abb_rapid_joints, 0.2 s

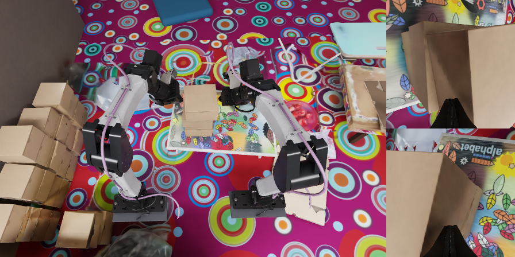R joints 10 84 70 -44 -23 7, 352 -103 213, 42 47 -78, 26 -88 -39, 0. L joints -13 98 88 -61 31 -17, 351 58 217, 16 -56 -81, -8 -83 56, 0. Camera -138 8 919, 46 0 -89, -3 -100 -2
T_ROB_R: MoveAbsJ [9.8,84.0,70.3,-43.8,-23.2,6.9], vmax, fine, tool0;
T_ROB_R: g_MoveTo 0.0;
T_ROB_L: MoveAbsJ [-13.3,98.2,88.4,-60.9,30.7,-17.1], vmax, fine, tool0;
T_ROB_L: g_MoveTo 0.0;

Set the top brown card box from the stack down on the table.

T_ROB_R: MoveAbsJ [11.1,83.0,69.7,-42.7,-22.0,8.4], vmax, fine, tool0;
T_ROB_L: MoveAbsJ [-14.4,97.4,86.7,-59.0,29.4,-18.5], vmax, fine, tool0;
